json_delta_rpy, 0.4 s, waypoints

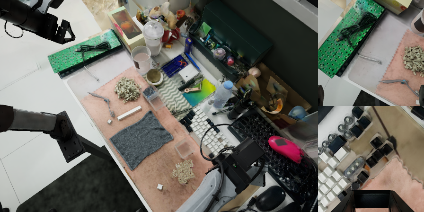R 444 -239 100, 31 -20 -93, -66 -75 -6, 36. L 200 417 308, 38 26 -89, 55 -84 -1, 98. Camera 225 -132 785, 20 31 -93, 84 -55 0

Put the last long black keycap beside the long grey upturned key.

{"right": {"position": {"x": 49.2, "y": 19.0, "z": -17.9}, "rotation": {"roll": -0.6, "pitch": 0.8, "yaw": 30.6}, "grip": 0.33}}
